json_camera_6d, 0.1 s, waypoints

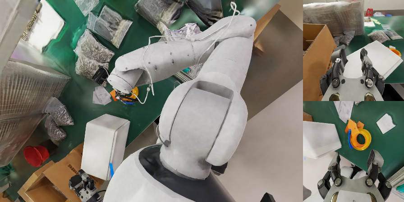R -133 -50 636, -25 13 96, 46 -85 24, 87. L -338 339 609, -64 -74 21, 69 -68 -25, 40. Camera 749, -20 15 -97
{"right": {"position": [-0.133, -0.050, 0.636], "rotation": [-0.848, -0.506, -0.159, 0.465, -0.854, 0.235], "gripper": 0.087}, "left": {"position": [-0.338, 0.339, 0.609], "rotation": [-0.323, 0.013, -0.946, 0.693, -0.677, -0.246], "gripper": 0.040}}

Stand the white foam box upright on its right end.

{"right": {"position": [-0.166, -0.011, 0.631], "rotation": [-0.849, -0.491, -0.196, 0.428, -0.856, 0.289], "gripper": 0.094}, "left": {"position": [-0.319, 0.361, 0.621], "rotation": [-0.353, -0.010, -0.936, 0.681, -0.688, -0.250], "gripper": 0.030}}
